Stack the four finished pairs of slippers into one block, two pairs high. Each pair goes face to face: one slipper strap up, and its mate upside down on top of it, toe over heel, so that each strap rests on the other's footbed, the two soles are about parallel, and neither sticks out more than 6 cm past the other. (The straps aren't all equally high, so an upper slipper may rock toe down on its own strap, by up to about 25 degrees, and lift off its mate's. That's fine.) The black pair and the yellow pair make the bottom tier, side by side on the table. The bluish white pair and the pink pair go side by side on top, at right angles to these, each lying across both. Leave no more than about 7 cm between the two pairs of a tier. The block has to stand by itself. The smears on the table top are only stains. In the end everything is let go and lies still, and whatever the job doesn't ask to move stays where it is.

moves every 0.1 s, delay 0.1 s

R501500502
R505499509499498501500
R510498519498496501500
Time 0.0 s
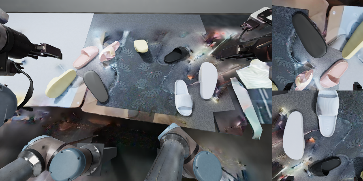C565 R590584321506587550400504505088 L417587326499588547400498502087

R517497533498494502500
R523498548497491503500
R529501564496488504500
R534508579495486505500
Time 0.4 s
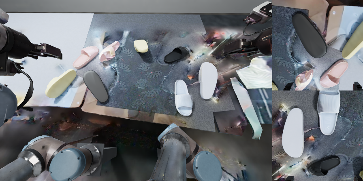C565 R594584330501588548400501500088 L417587326499588547400498502087

R537517594494484506500
R538530606493483506500
R537545617493481507500
R527540593495485505500
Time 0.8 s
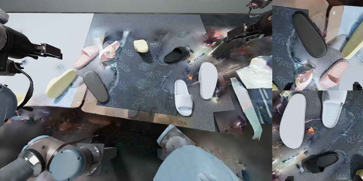C565 R602587349492590543401497488088 L417587326499588547400498502087

R524553598495485505500
R520567603494484506500
R514556582495487505500
R511572591495486505500
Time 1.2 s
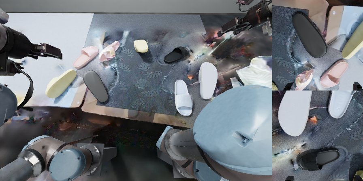C565 R609601376481591536404490474088 L417587326499588547400498502087

R505587595494485506500
R502573576496488504500
R497587581495487505500
R492599581495486505500
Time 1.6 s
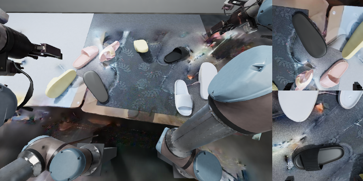C565 R611619396474592530408485464088 L417587326499588547400498502087

R492581563496489504500
R488591564496488504500
R484596560496488504500
R480601557496488504500
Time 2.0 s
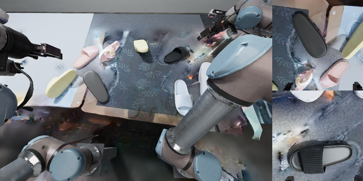C565 R609641413468592523413480456088 L417587326499588547400498502087

R478599552496489504500
R479587542497491504500
R483567530497493503500
R488544519498496502500
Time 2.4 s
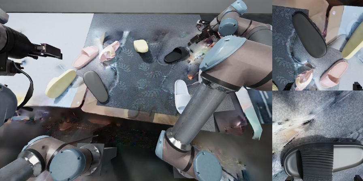C565 R604663424463591517417476449088 L417587326499588547400498502087

R493526511499497501500
R496514506
R498507503
R499503502
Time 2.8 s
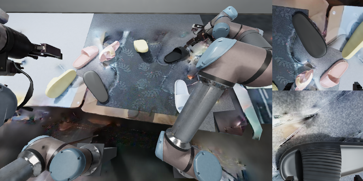C565 R603669427462591515419475448088 L417587326499588547400498502087

R499502501
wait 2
R497506502
R495512503
R493517504
R491521504
